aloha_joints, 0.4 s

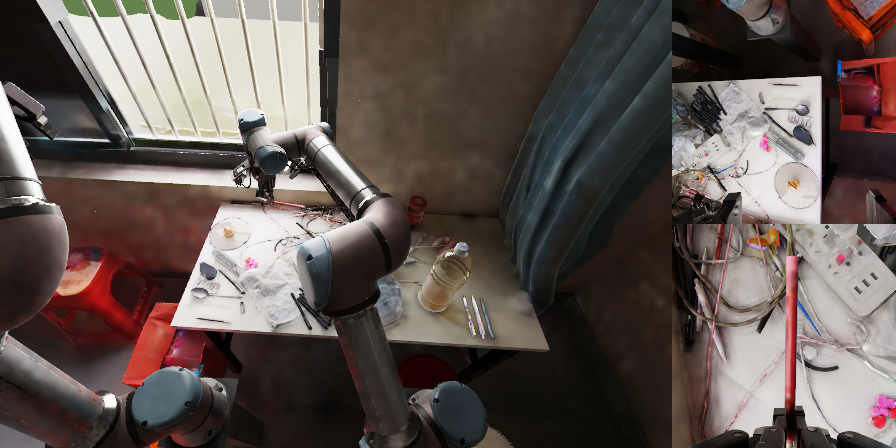R joints 121 -46 49 -93 -91 -50, 610 208 200, 1 -1 -100, -99 16 -1, 8. L joints 120 -78 41 -46 -108 32, 383 580 568, 5 -34 -94, 1 94 -34, 88. Camera -103 -30 938, 64 0 -77, 4 -100 3
[2.090, -1.358, 0.720, -0.794, -1.889, 0.552, 1.00, 2.104, -0.803, 0.861, -1.625, -1.586, -0.867, 0.09]

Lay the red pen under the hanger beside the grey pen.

[2.090, -1.358, 0.720, -0.794, -1.889, 0.552, 1.00, 1.869, -1.012, 1.023, -1.576, -1.585, -0.879, 0.00]
